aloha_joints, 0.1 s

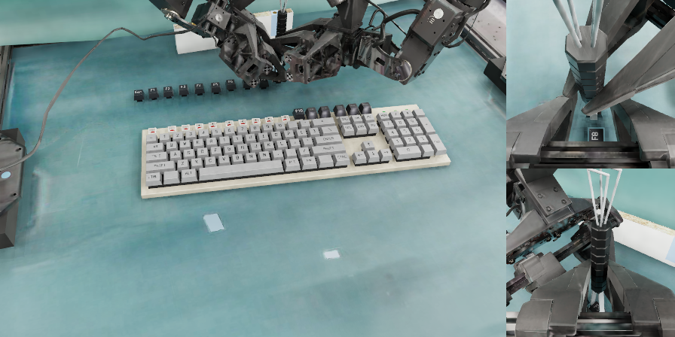R joints -1 29 38 56 -67 -18, 161 -21 95, 77 63 -13, 63 -77 -2, 11. L joints 26 28 24 73 -24 -50, 157 -27 34, -5 -76 -65, -100 7 0, 27. Camera -447 179 487, 65 -17 -74, -24 -97 1
[0.461, 0.495, 0.427, 1.271, -0.423, -0.874, 0.43, -0.013, 0.502, 0.667, 0.982, -1.177, -0.314, 0.18]

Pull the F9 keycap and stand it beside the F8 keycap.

[0.460, 0.515, 0.426, 1.266, -0.419, -0.863, 0.42, -0.013, 0.502, 0.667, 0.982, -1.177, -0.314, 0.00]
